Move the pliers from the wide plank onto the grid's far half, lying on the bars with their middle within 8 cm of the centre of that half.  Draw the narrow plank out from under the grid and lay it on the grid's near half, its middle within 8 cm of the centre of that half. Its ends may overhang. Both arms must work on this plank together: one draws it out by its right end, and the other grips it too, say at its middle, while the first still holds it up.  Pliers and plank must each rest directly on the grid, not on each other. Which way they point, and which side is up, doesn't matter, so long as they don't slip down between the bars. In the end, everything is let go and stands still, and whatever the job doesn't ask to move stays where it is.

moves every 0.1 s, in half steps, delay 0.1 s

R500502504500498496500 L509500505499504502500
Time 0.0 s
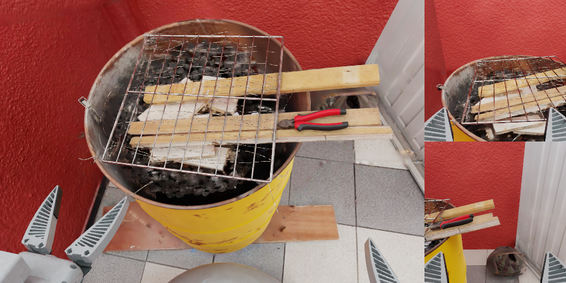C563 R563619269519536591598499480119e512569114 L434621293517536592598500482118e402569134

R501504509499498491500 L519500511497508501500
R503508516498496482500 L543498527496518505500
R500512522498494476500 L562496538493528506500
R500518534497490463489 L585492553493538508490
R500518545498486454489 L600490563492542510490
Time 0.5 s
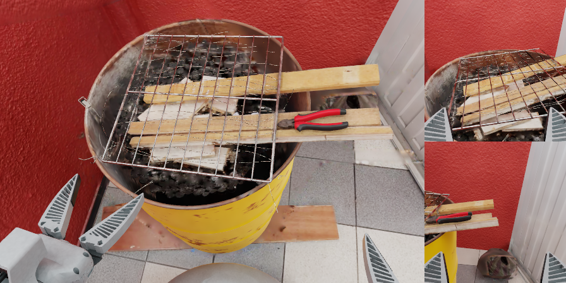C563 R563621272521534592597484484116e516573115 L443623298529542586594502467116e396579145

R500518551497484450487 L610486571491546512489
R502520552496486449493 L612482576491548512495
R502520552496486449489 L608482583493550512491
R503520550496486449494 L605482584493550512494
R503522550496486447490 L597484583492546514490
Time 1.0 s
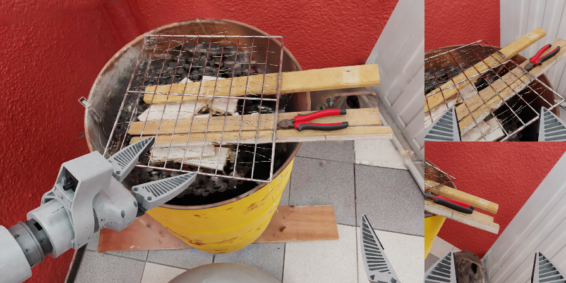C563 R564625284523528593582443496094e531586120 L472623312557554562572503431099e382602196

R504522551496486447493 L592482584492544514494
R504520551496484447488 L591480588493544512491e491396717
R506520553497484445493 L591478592495544513494e507370703
R504520551496486447490 L585472603497544514490
R507518550496488449493 L589462604496544511494
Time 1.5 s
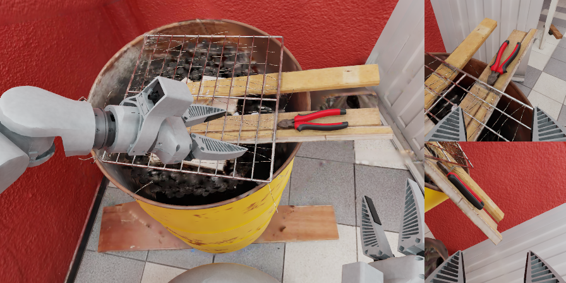C563 R564631295522520595547412508076e545596130 L499627325570566525536498407083e383584249

R506520552496486447489 L586464601498540510492
R508520552497486445493 L588466589500538506495
R507520550496486447490 L582484561499534504494
R507518550497488450493 L574498541499530504500
R508514541498490459493 L559510518499522504500
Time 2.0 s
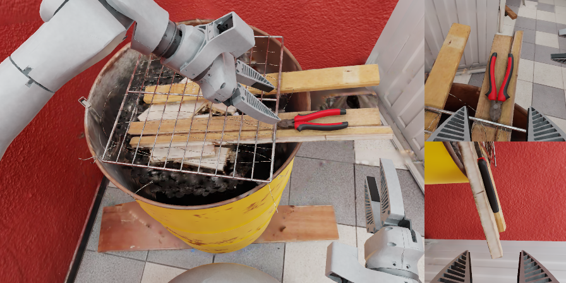C563 R565636307518514597501401514058e555602141 L519628340568573496502492400072e406560280

R509510533497492467500 L547514507499518502500
R507508522498494478500 L528514500499512502500e555464514
R505506515499496487500 L519510501499506502500e537468510
R501502509500498494500 L510494508
R499500504 L505492504
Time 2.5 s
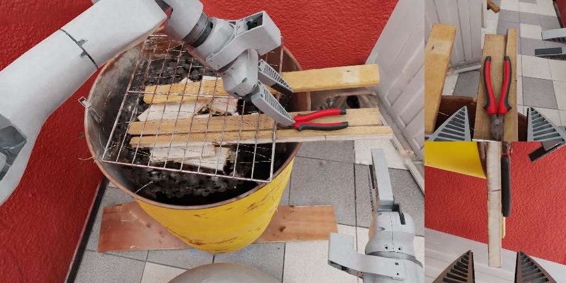C563 R566639313516512598479403515053e561605147 L527632341565575487491490401071e422551285

L502496501
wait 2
L509504499
L516510497
L533522493
L542534490
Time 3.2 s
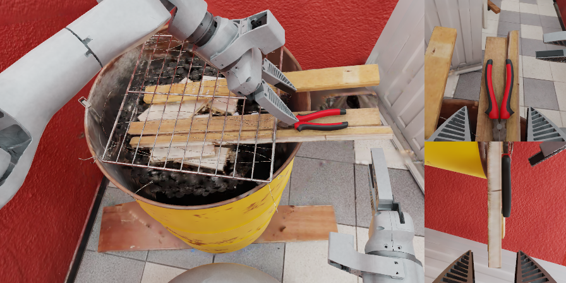C563 R566639313516512598479403515053e561605148 L529633341566574487491491401071e425551285

L543538488
L540538491
L531534492e539496498
L524528492
L517510500
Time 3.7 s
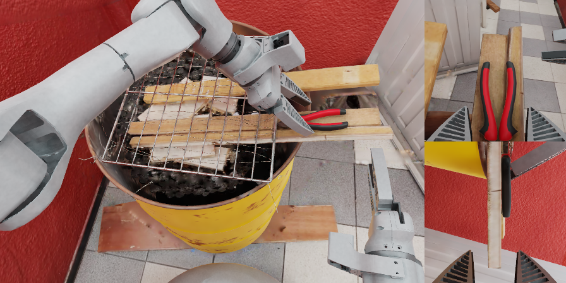C563 R566639313516512598479403515053e561605148 L538642339565575487491490401071e435552284

L513508499
L506506500
hold
hold
hold
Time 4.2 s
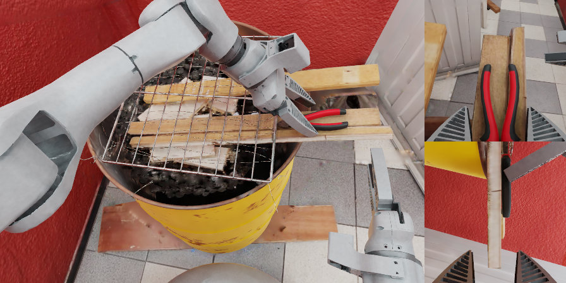C563 R566639313516512598479403515053e561605148 L540643339566574487491490401071e438552284

hold
L500500500500500500460
L500500500500500500460
L500500500500500500460
L500500500500500500461
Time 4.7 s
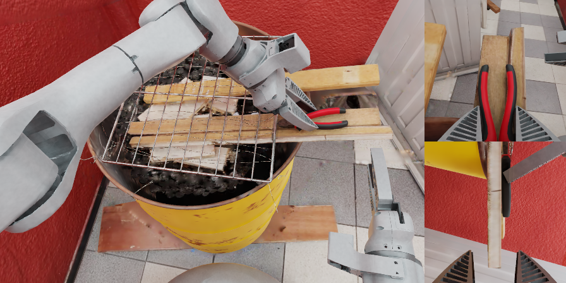C563 R566639313516512598479403515053e561605148 L540643339566574487491491401040e438552284

L500500500500500500461
L500500500500500500461
L500480500
L502458501
L502444501
